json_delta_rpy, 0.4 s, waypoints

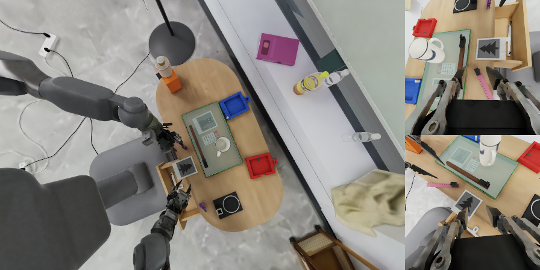R 263 -93 141, 38 33 -87, 66 -75 0, 45. L 296 78 126, 22 -55 -80, -97 -7 -22, 47. Camera 411 54 841, 2 6 -100, 93 -37 0

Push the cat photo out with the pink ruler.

{"right": {"position": {"x": -0.2, "y": 2.0, "z": 1.3}, "rotation": {"roll": 0.1, "pitch": -0.1, "yaw": 0.0}, "grip": 0.53}, "left": {"position": {"x": 15.1, "y": 1.2, "z": -23.1}, "rotation": {"roll": 7.2, "pitch": 3.0, "yaw": -24.5}, "grip": 0.52}}
